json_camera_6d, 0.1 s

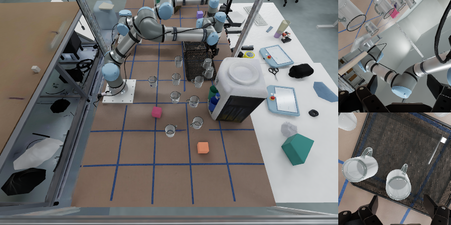R 347 -494 1245, 1 48 88, -44 -78 44, 82. L 195 -649 1198, -64 68 -36, 58 12 -81, 87. Camera 1004, -2 -48 -88
{"right": {"position": [0.347, -0.494, 1.245], "rotation": [-0.897, 0.390, -0.208, -0.442, -0.785, 0.435], "gripper": 0.082}, "left": {"position": [0.195, -0.649, 1.198], "rotation": [0.511, 0.720, 0.470, 0.579, 0.117, -0.807], "gripper": 0.087}}

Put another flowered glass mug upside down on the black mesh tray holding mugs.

{"right": {"position": [0.347, -0.497, 1.239], "rotation": [-0.897, 0.391, -0.205, -0.442, -0.785, 0.435], "gripper": 0.082}, "left": {"position": [0.195, -0.648, 1.198], "rotation": [0.510, 0.720, 0.471, 0.579, 0.118, -0.807], "gripper": 0.088}}
